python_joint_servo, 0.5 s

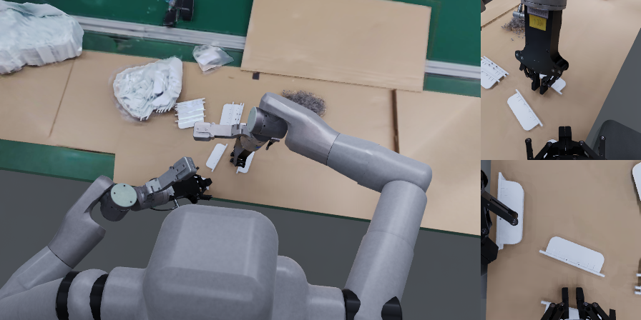R joints 73 22 -94 -85 35 50 41, 404 15 17, 0 31 -95, 100 0 0, 11. L joints 17 49 15 -125 -23 29 -28, 317 81 47, 41 -72 -56, -87 -49 0, 0. Camera -15 -25 1175, 34 2 -94, 7 -100 0
right.servo_j([1.271, 0.379, -1.639, -1.478, 0.607, 0.872, 0.719])
right.gripper.move(0.011)
left.servo_j([0.303, 0.864, 0.269, -2.183, -0.406, 0.508, -0.490])
left.gripper.move(0.000)

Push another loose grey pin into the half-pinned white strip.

right.servo_j([1.331, 0.273, -1.687, -1.454, 0.598, 1.034, 0.747])
